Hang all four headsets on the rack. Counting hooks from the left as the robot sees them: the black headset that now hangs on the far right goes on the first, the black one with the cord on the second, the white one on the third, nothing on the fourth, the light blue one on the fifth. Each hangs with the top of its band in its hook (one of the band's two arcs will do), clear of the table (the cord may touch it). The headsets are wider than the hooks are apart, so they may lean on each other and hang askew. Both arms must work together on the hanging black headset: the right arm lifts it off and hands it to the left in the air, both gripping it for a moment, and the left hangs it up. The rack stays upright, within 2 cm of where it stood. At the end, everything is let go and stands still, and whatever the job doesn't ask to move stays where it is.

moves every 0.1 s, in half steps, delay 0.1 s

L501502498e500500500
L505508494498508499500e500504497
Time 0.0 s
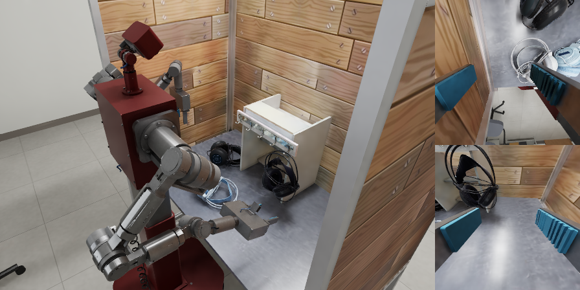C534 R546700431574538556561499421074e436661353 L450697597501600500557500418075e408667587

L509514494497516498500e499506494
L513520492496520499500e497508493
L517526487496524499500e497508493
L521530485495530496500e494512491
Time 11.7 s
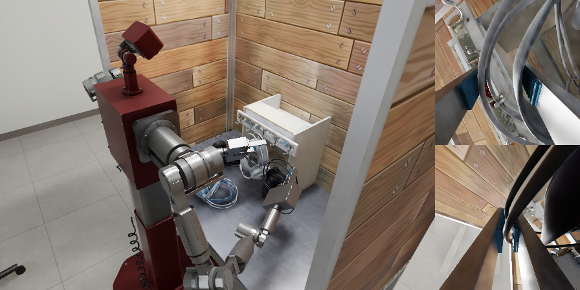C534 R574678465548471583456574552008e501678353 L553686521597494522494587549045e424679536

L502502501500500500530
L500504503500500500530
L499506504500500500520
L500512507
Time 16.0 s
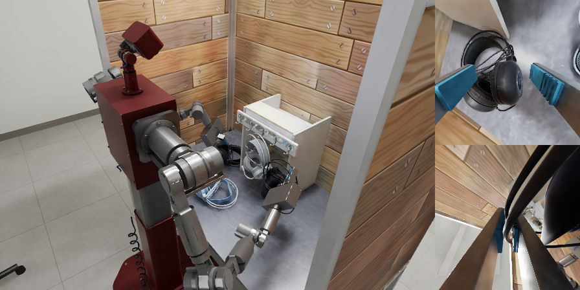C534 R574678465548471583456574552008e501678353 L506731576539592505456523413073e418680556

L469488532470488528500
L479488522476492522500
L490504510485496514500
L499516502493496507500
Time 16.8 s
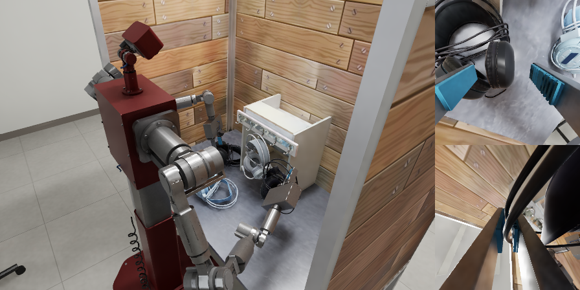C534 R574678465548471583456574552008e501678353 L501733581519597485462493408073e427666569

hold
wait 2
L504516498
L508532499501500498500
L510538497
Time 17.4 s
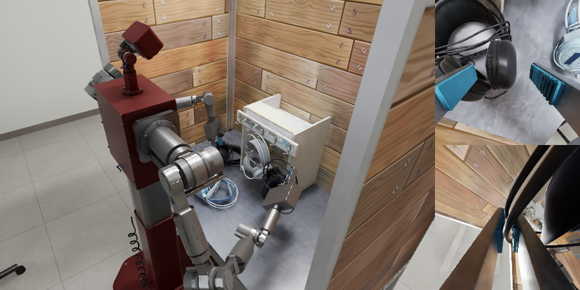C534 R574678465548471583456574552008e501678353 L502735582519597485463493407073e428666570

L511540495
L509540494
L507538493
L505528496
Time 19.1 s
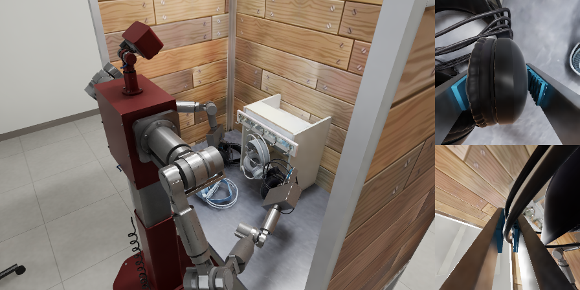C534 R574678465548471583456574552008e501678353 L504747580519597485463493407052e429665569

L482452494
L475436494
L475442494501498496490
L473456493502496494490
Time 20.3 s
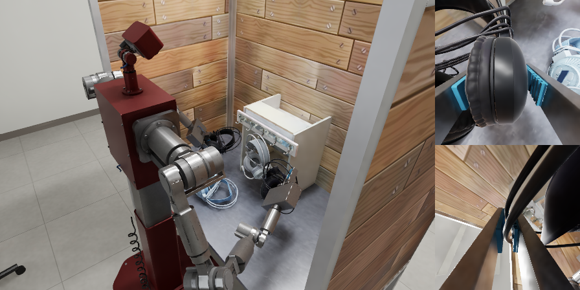C534 R574678465548471583456574552008e501678353 L493729572566575500488510401052e386691550

L483480435510490453490
L487478426510492453490
L495472415510496455490
L501468410510500458490
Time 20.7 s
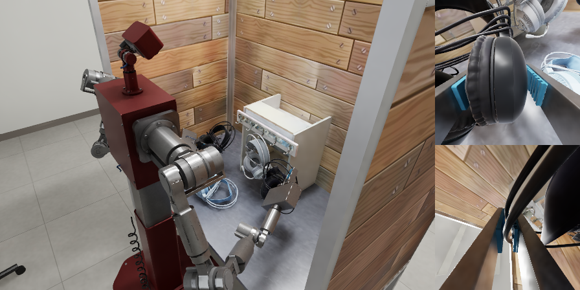C534 R574678465548471583456574552008e501678353 L490724557588546510501520402052e364691524

L516466406509504460490
L529466402509506464490
L545466404506508467490
L556472405504510471490
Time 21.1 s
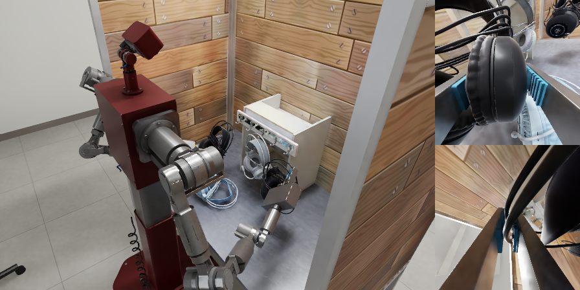C534 R574678465548471583456574552008e501678353 L495717537598518509505526404052e360687512

L562476421504508478490
L563482437502506484490
L549488456498504489490
L534490473499504492490
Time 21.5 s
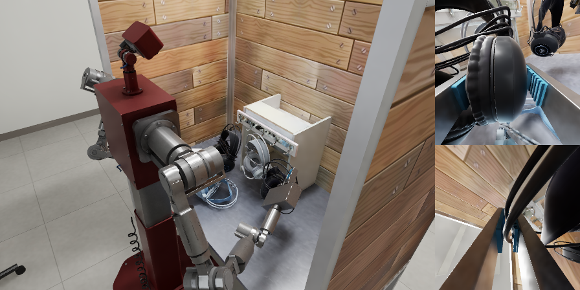C534 R574678465548471583456574552008e501678353 L508713521600503504503527404052e370689510

L521494485
L513496492
L505498496
hold
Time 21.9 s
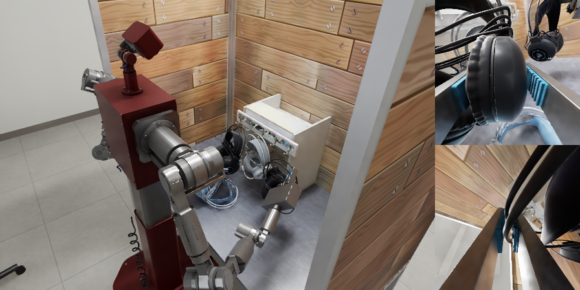C534 R574678465548471583456574552008e501678353 L512713517600500502502526404052e375689511

hold
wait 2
L510504507
L519506514501502498490
L528506520
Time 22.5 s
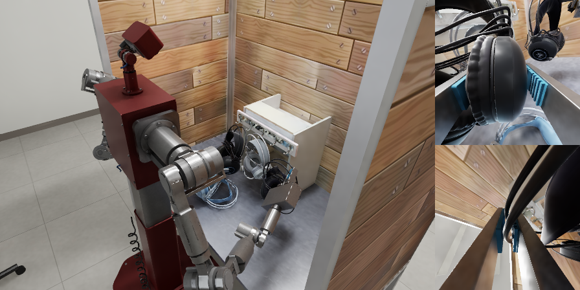C534 R574678465548471583456574552008e501678353 L513713518600500502502527404052e377689512

L531506522
L528504520501500498490
L524504518
L518508513504500495490e522508538
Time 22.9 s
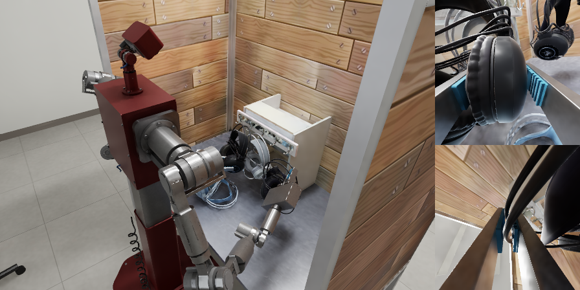C534 R574678465548471583456574552008e501678353 L519715522600499501502527404052e383691517

L512512511505502494490e522510545
L510514510503502492490
L509512509505502494490
L507508507504500495490
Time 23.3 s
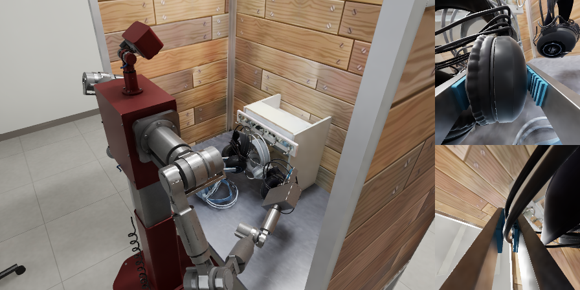C534 R574678465548471583456574552008e501678353 L522717524600494500502530405052e387692524

L506506505504500495490
L503502502e510502520
Le501502516
hold
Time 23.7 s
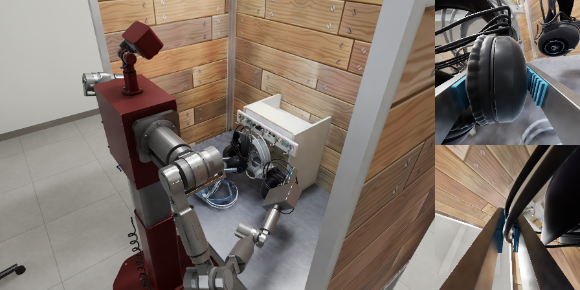C534 R574678465548471583456574552008e501678353 L522719525600492500503532405052e390692528

hold
hold
hold
L502500501500500500523
L500500500500500500523
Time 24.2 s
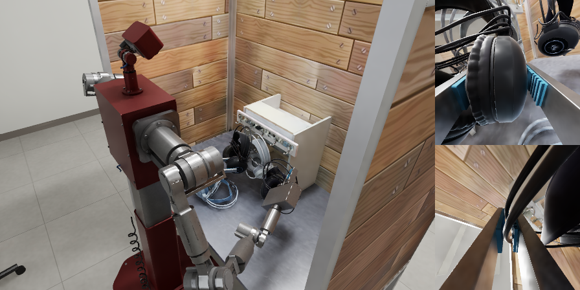C534 R574678465548471583456574552008e501678353 L523718525600491500503532405058e390693528

L500500500498500499515
hold
hold
hold
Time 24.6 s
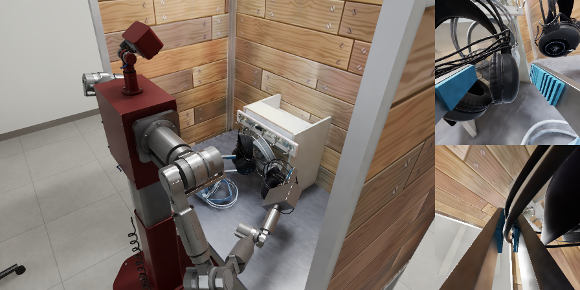C534 R574678465548471583456574552008e501678353 L523718525600491500503533406073e391693528

hold
hold
hold
hold
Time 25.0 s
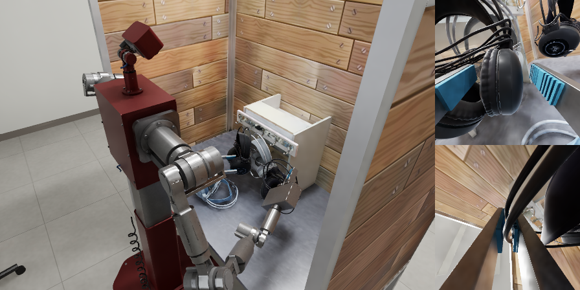C534 R574678465548471583456574552008e501678353 L523718525600491500503532405073e391693528

hold
hold
hold
hold
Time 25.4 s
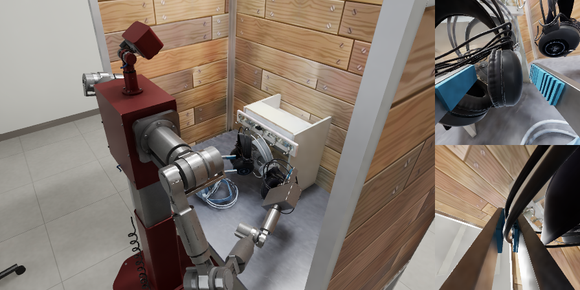C534 R574678465548471583456574552008e501678353 L523718525600491500503532405073e391693528

hold
hold
hold
hold
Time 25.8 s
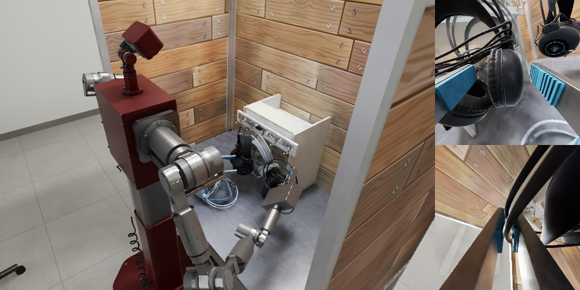C534 R574678465548471583456574552008e501678353 L523718525600491500503532405073e391693528

hold
hold
hold
hold
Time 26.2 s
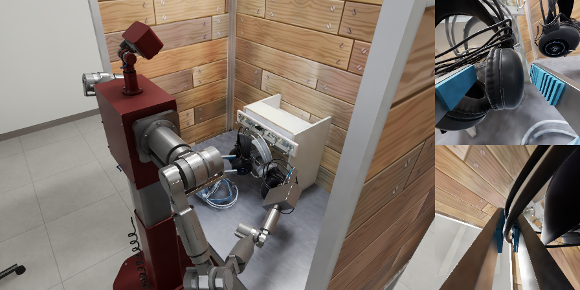C534 R574678465548471583456574552008e501679353 L523718525600491500503532405073e391693528

hold
hold
R488500503501504498492 L486500499
R477498508503508500492 L468502499
R457496516506516502492 L451508499500500503500
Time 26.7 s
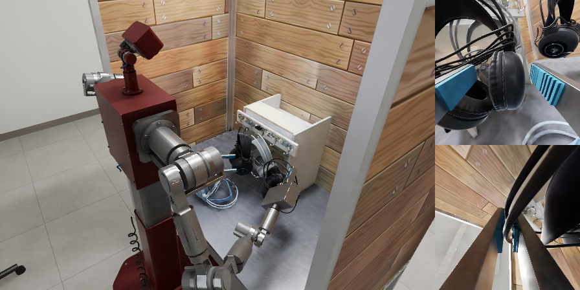C534 R572677466550470581458574553008e495681355 L520717526600490500503532405073e387693528

R440496521507522500492 L440508498
R434498524508520503492 L449502495502500501500
R434496524506522502492 L463494493506500499500
R435494522504522505492 L485464484515502493482e476500505
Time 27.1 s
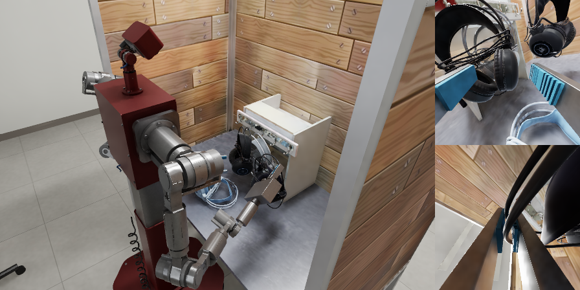C534 R558676470563466570469572562008e475686365 L510717525600491500503534406073e378693527

R435492522505522506492 L503438475523502489482e490500503
R436492520503522507492 L513416462529502484473
R438490521500522507492 L517402456531504481477
R453492518501518506492 L522402449531504481481
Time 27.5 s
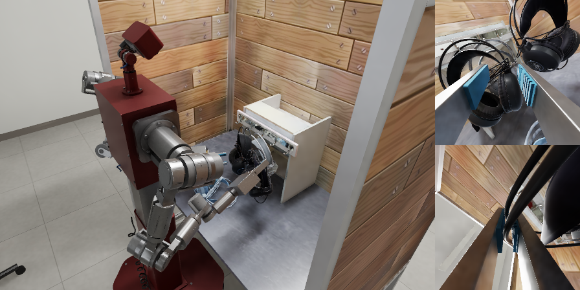C534 R547674474574468559477570568008e456685376 L511703519598482496506550414036e376693526

R466494513501512506492 L526404447534502480487
R480496508499506502492e488494506 L529416450530500482500
R488496503499504502492e505502496 L531428451525500486500
R493498503 L532454469516500492500
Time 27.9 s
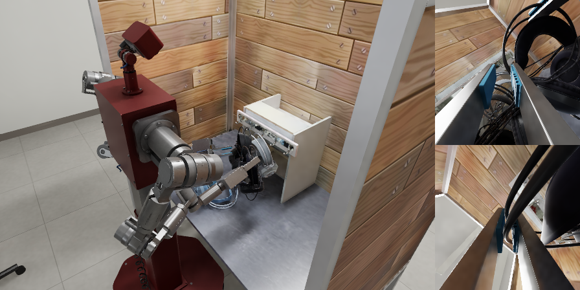C534 R540673476580470553481570569008e447682382 L517684507595471489513568428020e381693522

L533476485505500496500e535498506
L525486493e526500512
Re519508491 L516494499
Re519508491 L508498499
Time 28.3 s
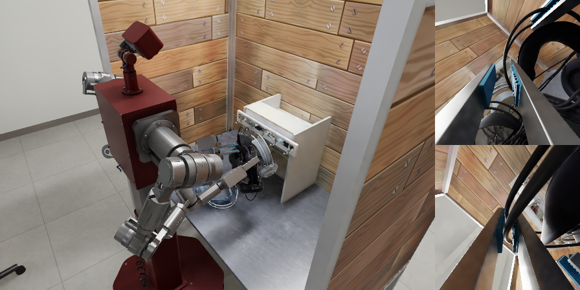C534 R539673476580470552481570569008e448682381 L523678504594468487515571431020e387692522

hold
hold
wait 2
L514498498
L527498497498500499500
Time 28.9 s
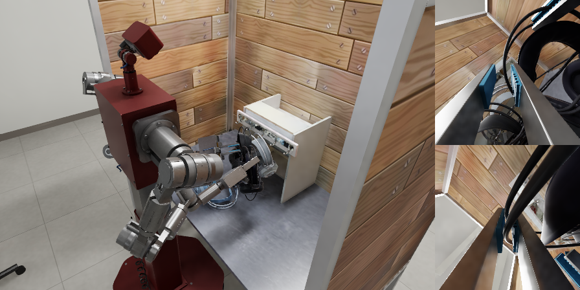C534 R539673476580470552481570569008e450683380 L524678503594468487514571431020e390692522

L535492496
L538486495
L537484497
L534486497
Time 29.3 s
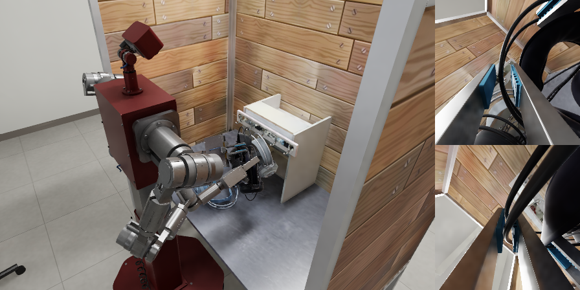C534 R539673476580470552481570569008e450683380 L531676502594468487515571431020e396690521

L524490498
L514494498e517498517
L506498499500498500480e510502517
L502500501497500500480
